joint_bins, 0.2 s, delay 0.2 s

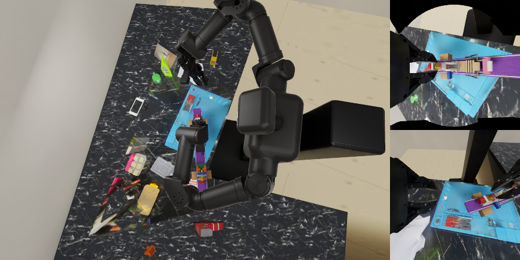R joints 62 -123 -36 -107 -44 31 68, 304 -294 145, -49 15 -86, 87 0 -50, 36. L joints 111 152 96 -119 -79 -68 -37, 280 -48 127, 10 -37 -92, 96 27 -1, 28. Camera 245 211 1259, 4 -19 -98, -98 -21 0

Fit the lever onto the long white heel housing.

115 135 142 115 147 139 123 86 128 128 128 128 128 128 128 66
